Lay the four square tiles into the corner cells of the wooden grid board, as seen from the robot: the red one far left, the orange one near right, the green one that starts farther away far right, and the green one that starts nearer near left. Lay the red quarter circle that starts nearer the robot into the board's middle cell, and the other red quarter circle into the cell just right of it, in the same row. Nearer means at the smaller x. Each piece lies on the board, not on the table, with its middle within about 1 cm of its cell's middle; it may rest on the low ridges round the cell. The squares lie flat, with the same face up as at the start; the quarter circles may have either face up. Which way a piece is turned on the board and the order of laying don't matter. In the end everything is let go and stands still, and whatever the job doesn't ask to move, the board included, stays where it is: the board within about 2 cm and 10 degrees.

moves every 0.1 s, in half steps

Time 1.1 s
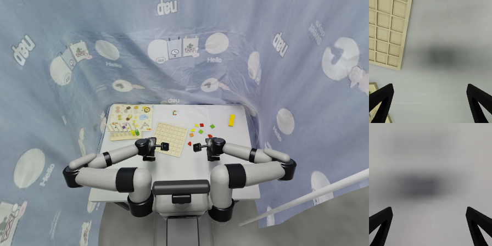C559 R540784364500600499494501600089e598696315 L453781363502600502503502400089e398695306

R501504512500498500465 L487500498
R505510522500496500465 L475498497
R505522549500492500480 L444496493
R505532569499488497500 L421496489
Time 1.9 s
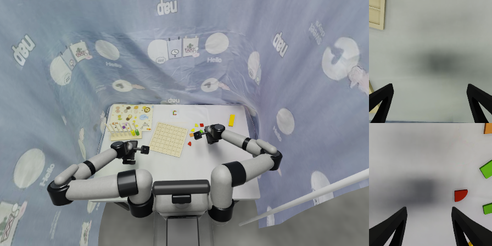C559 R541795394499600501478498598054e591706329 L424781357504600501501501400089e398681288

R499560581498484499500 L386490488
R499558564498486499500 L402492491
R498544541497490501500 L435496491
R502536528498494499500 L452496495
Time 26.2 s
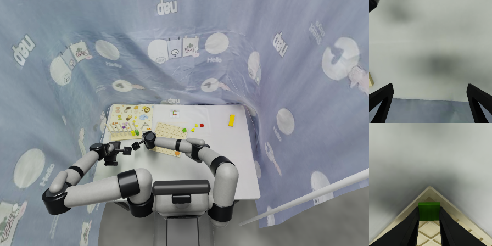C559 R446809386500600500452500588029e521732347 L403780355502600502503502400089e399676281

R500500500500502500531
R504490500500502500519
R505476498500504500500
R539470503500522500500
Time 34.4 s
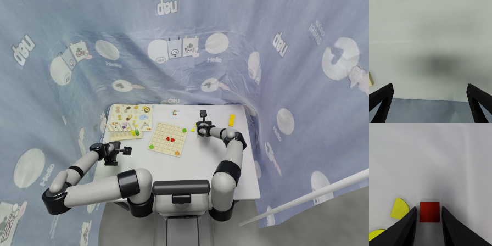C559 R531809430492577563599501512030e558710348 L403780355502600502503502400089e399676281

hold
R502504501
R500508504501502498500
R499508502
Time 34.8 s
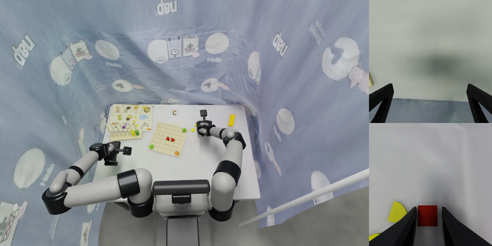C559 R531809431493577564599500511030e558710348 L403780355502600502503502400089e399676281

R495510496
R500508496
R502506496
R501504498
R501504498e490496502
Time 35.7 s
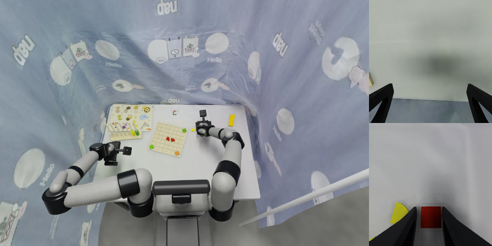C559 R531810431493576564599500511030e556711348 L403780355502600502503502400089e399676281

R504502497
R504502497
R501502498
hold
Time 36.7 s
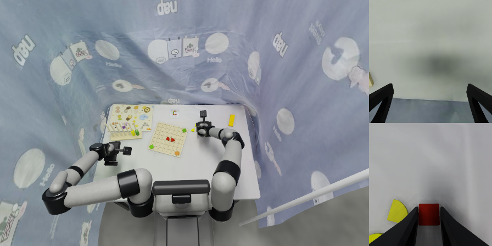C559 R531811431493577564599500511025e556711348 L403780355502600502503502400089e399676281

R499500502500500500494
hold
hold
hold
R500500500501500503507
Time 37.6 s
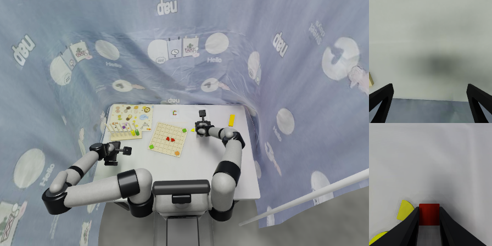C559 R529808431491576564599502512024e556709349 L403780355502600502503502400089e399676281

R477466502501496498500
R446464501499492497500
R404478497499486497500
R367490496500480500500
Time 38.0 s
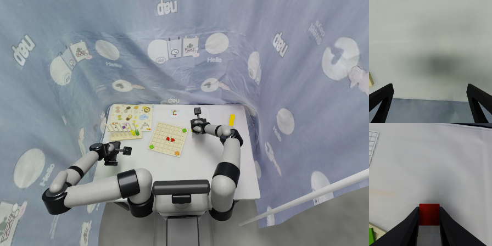C559 R517803431488577563598500518024e552706350 L403780355502600502503502400089e399676281

R353496497500478500500
R364500497500480500500
R367502495500480500500
R365506491498478499500
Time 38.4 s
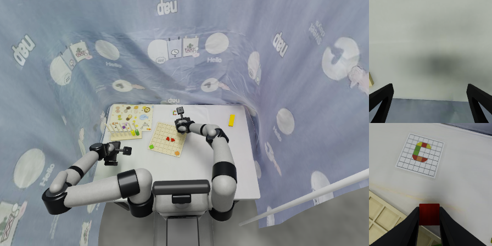C559 R491802431480576561595500531024e536709351 L403780355502600502503502400089e399676281

R360504491498478499500
R360502491499478502500
R376508490499482502500
R392514489497484501500
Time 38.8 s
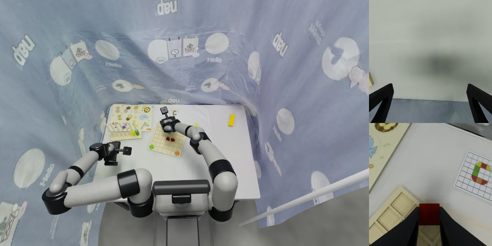C559 R468802431473576559591500542024e520713349 L403780355502600502503502400089e399676281

R426524487497488501500
R449530487499492502500
R477530489
R487526490
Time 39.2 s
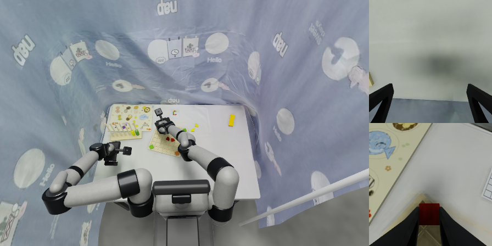C559 R459807431470576558589500546024e506720342 L403780355502600502503502400089e399676281

R489514490e469510481
R492508489
R491504491
R496506494
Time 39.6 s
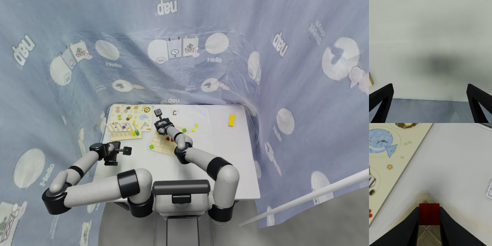C559 R458808431469576558588500547024e502721340 L403780355502600502503502400089e399676281

R498506495
R498504495
hold
hold
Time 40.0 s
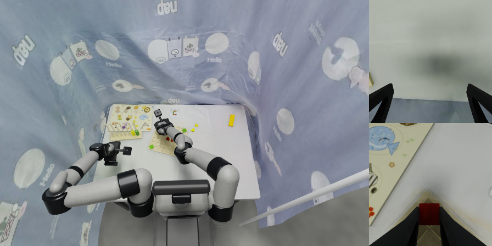C559 R458808430469576557588501547024e502721340 L403780355502600502503502400089e399676281

hold
R500500500498500499531
R500500500498500499531
R498486499500500500519
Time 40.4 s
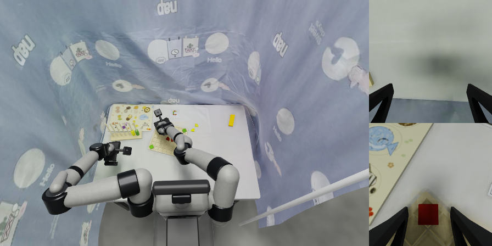C559 R458808430469577556588501547052e501721340 L403780355502600502503502400089e399676281

R498474499
R500436504e585444554
R504404506506498501500e609428560
R506396501e620420564
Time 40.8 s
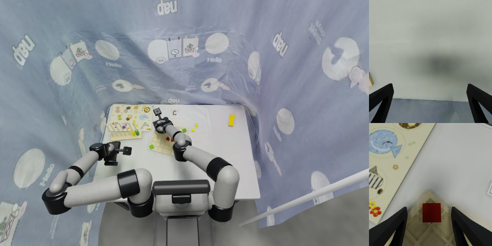C559 R457804430470579554589502546053e500715341 L403780355502600502503502400089e399676281

R504380502506498501500e631420560
R500388500508496502500e636440549
R500400496510496502500e638462541
R501418494510496502500e636486531
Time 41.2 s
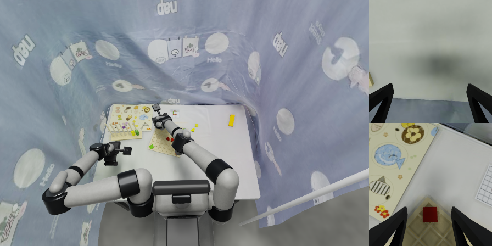C559 R457797431471580553589501546053e500704345 L403780355502600502503502400089e399676281

R501430489509496504500e635496529
R501432494512496503500e629506522
R502440492511496505500e628514519
R507446494514496504500e623524512
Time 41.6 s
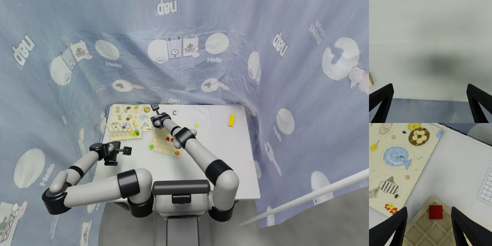C559 R455793430471580552589502546053e503700348 L403780355502600502503502400089e399676281

R512458497514496504500e612538502
R517470497514498504500e596546493
R518480495514498504500e580550485
R520486494514498504500e564548477
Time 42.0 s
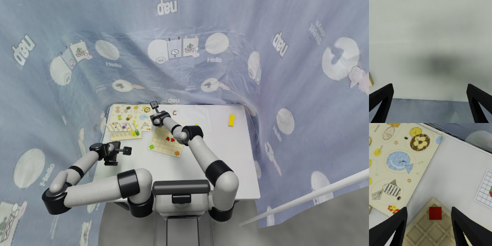C559 R455790431471580552589502546053e509699351 L403780355502600502503502400089e399676281

R517488493514498504500e558546476
R515488492513498506500e558546476
R513488491513498506500e556548476
R510488489512498508500e556548476
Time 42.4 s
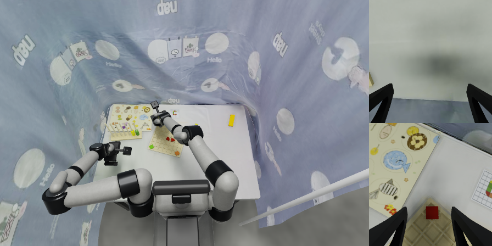C559 R456790431472580553589500546053e509699351 L403780355502600502503502400089e399676281

R508488488512498508500e556548476
R507488490512498508500e556548476
R507488490512498508500e556548476
R505488489512498508500e556548476
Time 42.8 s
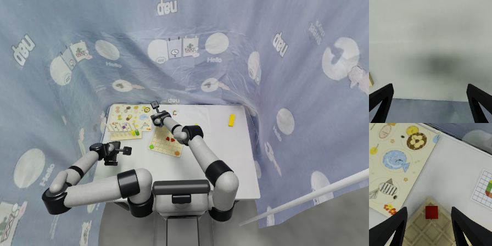C559 R456790431472580553589500546053e509699351 L403780355502600502503502400089e399676281

R505488489512498508500e556548476
R505488489512498508500e556548476
R507488490512498508500e556548476
R505488489512498508500e556548476
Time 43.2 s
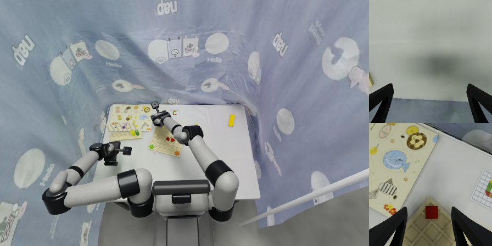C559 R456790431472580553589500546053e509699351 L403780355502600502503502400089e399676281

R505488489512498508500e556548476
R505488489512498508500e556548476
R505488489512498508500e556548476
R505488489512498508500e556548476
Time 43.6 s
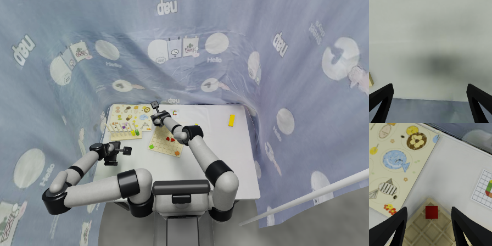C559 R456790431472580553589500546053e509699351 L403780355502600502503502400089e399676281

R505488489512496508500e556548476
R505488489512498508500e556548476
R505488489512498508500e556548476
R505488489512498508500e556548476
R505488489512496508500e556548476
R505488489512498508500e556548476
R505488489512498508500e556548476
R505488489512496508500e556548476
R505488489512498508500e556548476
R505488489512498508500e556548476
done
